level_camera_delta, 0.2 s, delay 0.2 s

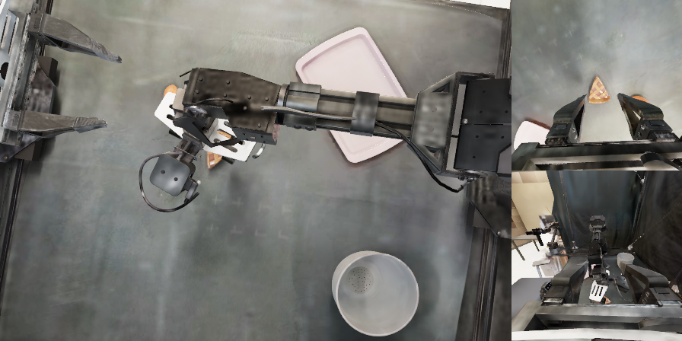R -164 423 114, 99 1 -17, -17 0 -99, 62. L -76 686 90, -8 98 -16, -89 1 46, 62. Camera 735, 0 100 7, 100 0 0

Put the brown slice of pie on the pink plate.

R500500500 L504525499500499497500
